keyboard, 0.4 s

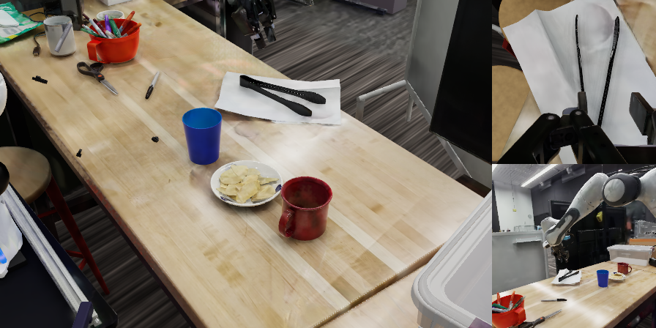R 47 544 1212, 39 89 -26, -54 -1 -84, 45. Camera 690, 0 60 80, 100 0 0

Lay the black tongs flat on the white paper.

> x1
